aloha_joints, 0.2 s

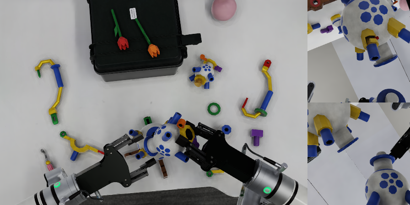R joints 2 101 -148 -56 11 -67 -133, 290 -43 266, 53 84 13, -74 39 55, 36. L joints 0 -115 103 45 -131 -79 -17, 270 46 215, 44 -90 1, 82 41 39, 51. Camera 160 27 977, 27 -1 -96, -5 -100 0
[0.002, -2.008, 1.800, 0.783, -2.290, -1.371, -0.289, 0.83, 0.043, 1.757, -2.585, -0.984, 0.188, -1.168, -2.318, 0.59]

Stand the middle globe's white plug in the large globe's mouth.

[0.022, -1.973, 1.790, 0.765, -2.300, -1.417, -0.279, 0.85, 0.043, 1.757, -2.585, -0.984, 0.189, -1.169, -2.318, 0.00]
